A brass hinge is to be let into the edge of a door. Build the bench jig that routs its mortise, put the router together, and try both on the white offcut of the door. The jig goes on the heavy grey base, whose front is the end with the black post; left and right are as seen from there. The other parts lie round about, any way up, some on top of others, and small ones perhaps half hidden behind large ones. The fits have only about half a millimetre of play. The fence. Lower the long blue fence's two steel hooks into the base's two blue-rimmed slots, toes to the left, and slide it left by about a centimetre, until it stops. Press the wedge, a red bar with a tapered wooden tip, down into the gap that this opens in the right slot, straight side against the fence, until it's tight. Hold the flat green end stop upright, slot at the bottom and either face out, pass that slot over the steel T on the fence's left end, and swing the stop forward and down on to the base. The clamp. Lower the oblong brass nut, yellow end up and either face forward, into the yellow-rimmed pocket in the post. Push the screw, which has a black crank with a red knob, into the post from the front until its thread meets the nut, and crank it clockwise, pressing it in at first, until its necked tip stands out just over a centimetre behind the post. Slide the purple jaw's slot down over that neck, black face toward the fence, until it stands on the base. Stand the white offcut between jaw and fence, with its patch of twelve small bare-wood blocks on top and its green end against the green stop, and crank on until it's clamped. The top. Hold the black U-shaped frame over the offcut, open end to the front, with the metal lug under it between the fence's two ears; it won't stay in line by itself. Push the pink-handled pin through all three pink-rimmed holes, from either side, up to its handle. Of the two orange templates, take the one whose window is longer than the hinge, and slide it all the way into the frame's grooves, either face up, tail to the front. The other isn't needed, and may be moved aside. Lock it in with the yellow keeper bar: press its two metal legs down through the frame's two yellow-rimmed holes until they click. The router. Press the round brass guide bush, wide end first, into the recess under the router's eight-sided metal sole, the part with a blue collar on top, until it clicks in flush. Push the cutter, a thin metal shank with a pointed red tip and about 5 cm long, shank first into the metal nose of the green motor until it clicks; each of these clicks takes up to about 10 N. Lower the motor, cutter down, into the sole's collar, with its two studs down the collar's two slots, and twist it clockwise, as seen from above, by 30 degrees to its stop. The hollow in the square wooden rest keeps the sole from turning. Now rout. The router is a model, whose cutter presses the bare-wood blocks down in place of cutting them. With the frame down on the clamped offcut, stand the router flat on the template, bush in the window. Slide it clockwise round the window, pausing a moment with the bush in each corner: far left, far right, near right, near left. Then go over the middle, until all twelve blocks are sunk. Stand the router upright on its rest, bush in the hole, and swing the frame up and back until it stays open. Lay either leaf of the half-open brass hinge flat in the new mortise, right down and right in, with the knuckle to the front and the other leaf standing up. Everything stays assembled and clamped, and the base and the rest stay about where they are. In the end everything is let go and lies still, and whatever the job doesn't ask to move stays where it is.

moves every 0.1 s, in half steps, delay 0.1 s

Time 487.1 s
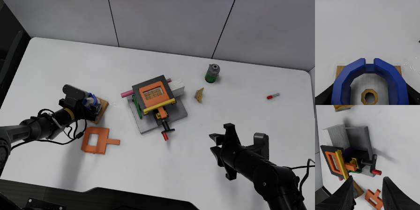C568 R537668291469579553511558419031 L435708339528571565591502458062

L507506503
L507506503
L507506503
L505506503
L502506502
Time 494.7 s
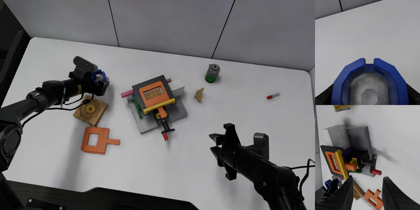C568 R537668291469579553511558419031 L444703360537572559585500447062

L501518520
L498516512
L497514507
L497516505
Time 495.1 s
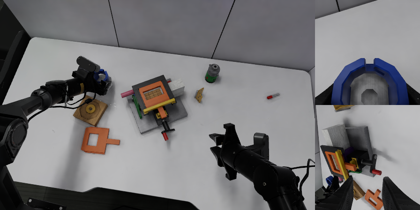C568 R537668291469579553511558419031 L444707363538571559584500445062

L496516503
L496518503
L496516503
L498512500
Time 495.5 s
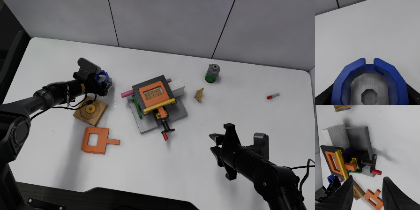C568 R537668291469579553511558419031 L444710363538571560584501445062

L498506500
hold
hold
hold
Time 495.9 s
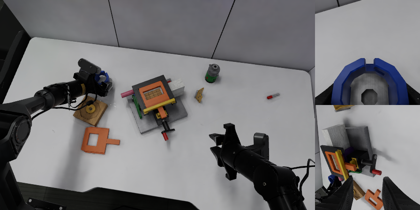C568 R537668291469579553511558419031 L444711363538571560584501446062

L498506498502500500490
L498512498
L498516498
L497518496
L497516494
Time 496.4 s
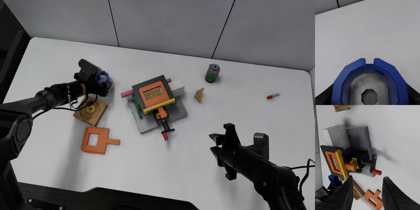C568 R537668291469579553511558419031 L444712364538569561584502445062

L497512494
L497510494
L497510494
L497508494
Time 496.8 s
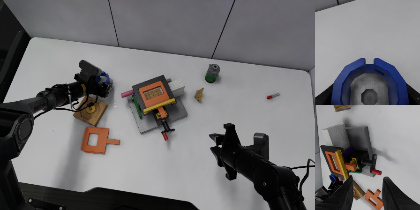C568 R537668291469579553511558419031 L444713364538569561584502445062

L497506494
L497506494
L497506494
L497504496
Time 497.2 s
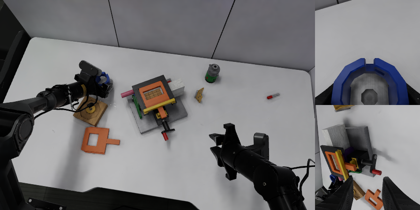C568 R537668291469579553511558419031 L444714363538570561584501445062

hold
hold
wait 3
L500502498500500502514
L500502498500500502509
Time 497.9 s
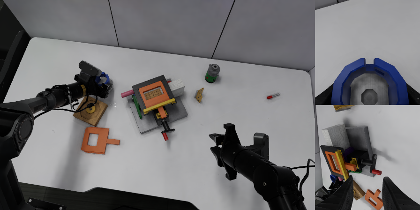C568 R537668291469579553511558419031 L444714363539570561584501445062

L500502498500500502507
hold
hold
hold
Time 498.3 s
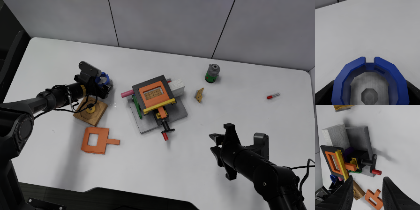C568 R537668291469579553511558419031 L444714363538570561584501446071

hold
hold
L490488491
L485476480
L481464473
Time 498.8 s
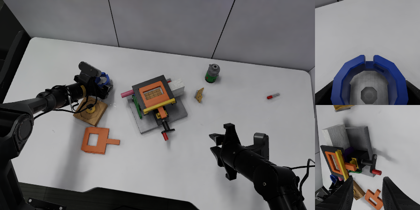C568 R537668291469579553511558419031 L444714362538570560584502445071

L477458473
L477458473502500500474
L477458473500500498474
L477458471500500498485
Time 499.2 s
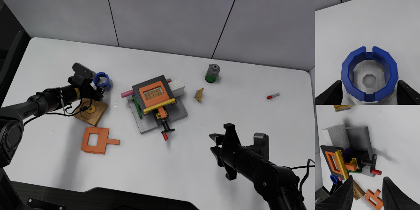C568 R537668291469579553511558419031 L440708357537570560584502446061

L479452473502500498485
L468446493510498511485
L455446512518494521490
L447458533520492533490
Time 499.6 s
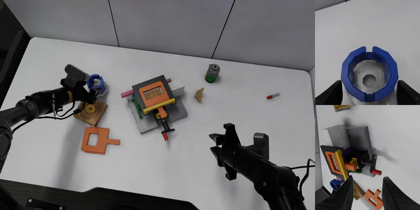C568 R537668291469579553511558419031 L436703353535571561584505446061

L441472544517492542490
L441480544512490545490
L444480542508490545490
L450488529500494547490
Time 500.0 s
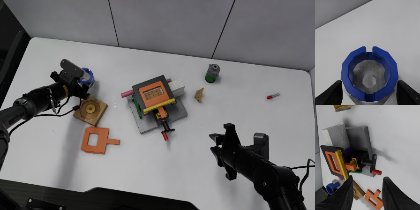C568 R537668291469579553511558419031 L426700358515572567583528451060

L455496520494494546490
L462504504483500543490
L468508493474502541490
L482512479469506534490
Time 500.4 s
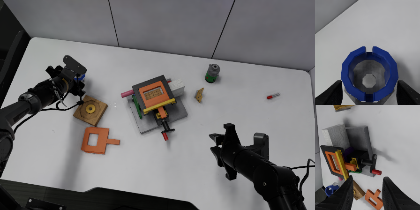C568 R537668291469579553511558419031 L418700360495577563574545451060

L493514471464508528490
L506514463463514522490
L515514459460518517490
L525512455459520511490
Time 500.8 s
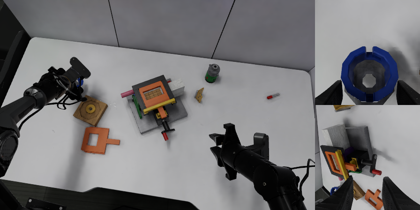C568 R537668291469579553511558419031 L416703354485587547564545437060

L532510452459522507490
L539514445458526501490
L545516440457528499490
L547518439459528495490
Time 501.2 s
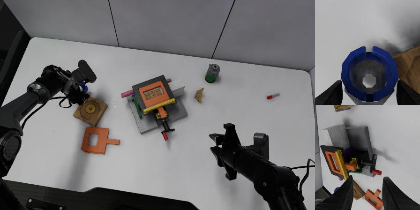C568 R537668291469579553511558419031 L421702348487594531554533422060

L545518442463526494490
L542518446466522493490
L530518459475512496490
L526518461477510498490
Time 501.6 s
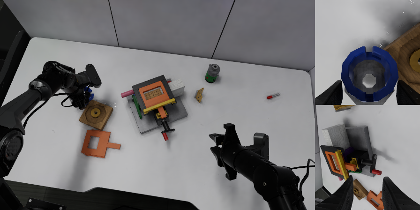C568 R537668291469579553511558419031 L427702343494598518543519412060

L522516464479510497490
L523516466479510497490
L523516468481510495490
L523514468481510497490
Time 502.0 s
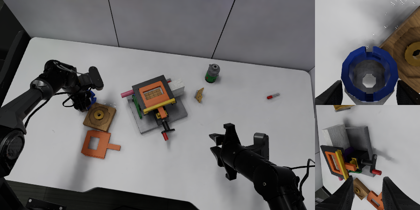C568 R537668291469579553511558419031 L430702340496599512539513409060

L523514470481510497490
L523514470483510497490
L518512475485506496490
L515512479488504498490
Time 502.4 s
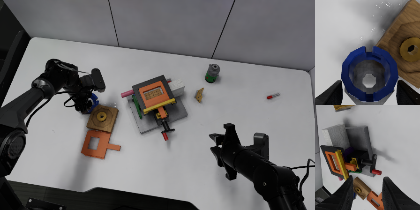C568 R537668291469579553511558419031 L432703337499600507535507407060

L511512482490502500490
L510512484492502499490
L508512487492502501490
L508512487492502501490
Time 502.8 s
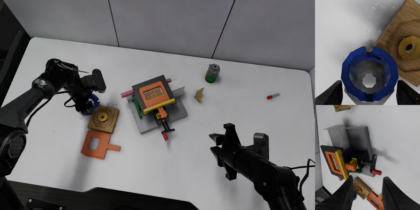C568 R537668291469579553511558419031 L433703337500600506534506406060

L506512487492500501490
L504512489494500501490
L502510489
L502510489
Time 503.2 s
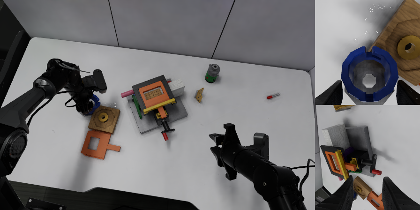C568 R537668291469579553511558419031 L433703336499600505534505406060

L503510491
L499504496498500500490
L498496500500500500490
L490490502
L485482505
L477478510506492499490
L473474519512486500490
L470474529524474498490
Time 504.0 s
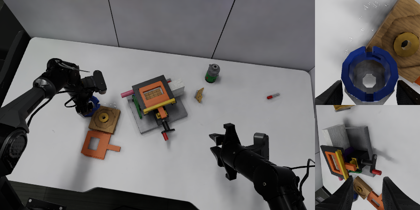C568 R537668291469579553511558419031 L433703335499600502534502406060

L469476534532464495490
L470476540539458493490
L471476545543454491490
L471474547545454490490
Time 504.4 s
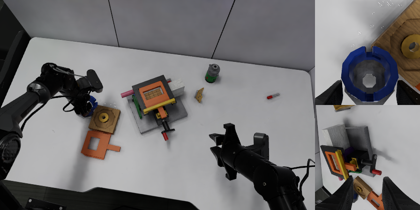C568 R537668291469579553511558419031 L431703335501599510551508414060

L471472545545456488490
L471470543542458487490
L471470543542458485490
L466474548544458482490
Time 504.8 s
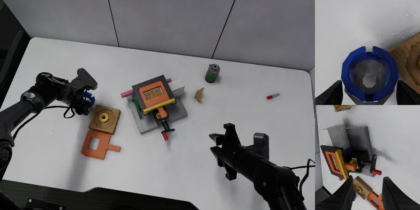C568 R537668291469579553511558419031 L428703337502597526570517431060

L462478551543458481490
L458480552543458479490
L457482548543460479490
L459482543541462477490
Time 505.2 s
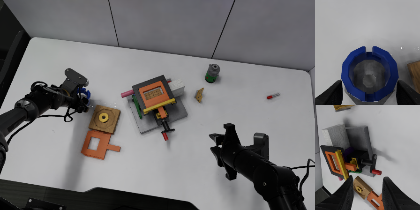C568 R537668291469579553511558419031 L424704341504591542586519452060

L458482540540462475490
L459478533538464473490
L461476531538464473490
L464476528538468471490
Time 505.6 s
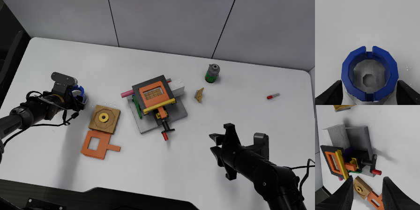C568 R537668291469579553511558419031 L419706343504583556596513474060

L468476528538470473490
L476474528531478479490
L486476527525490490490
L490478526519494495490
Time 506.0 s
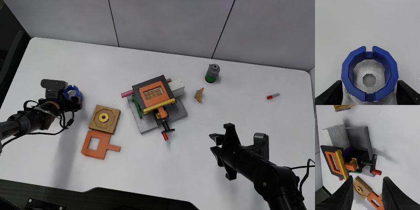C568 R537668291469579553511558419031 L415708343505576565599503489060

L492482526518498497490
L492488524516498497490
L491490520514498498490
L490488516512500500490
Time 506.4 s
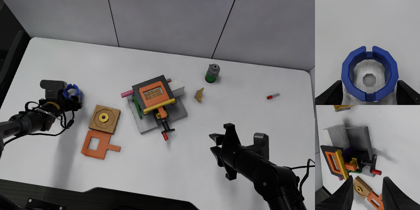C568 R537668291469579553511558419031 L415708344505574568600501491060

L490486514510500500490
L490486512508498501490
L490486512508498501490
L490486512508498501490
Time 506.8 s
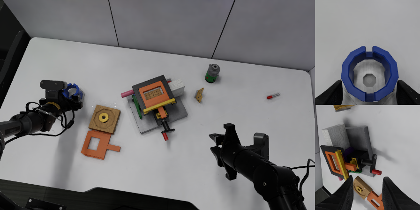C568 R537668291469579553511558419031 L415709345505573569600501491060

L491486510508500499490
L493486509506500499490
L499488508
L503488508
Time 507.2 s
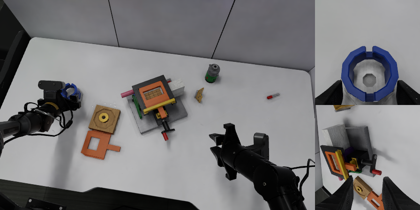C568 R537668291469579553511558419031 L413709345504572569600501492060

L503488508
L503490508
L503490506
L503492506
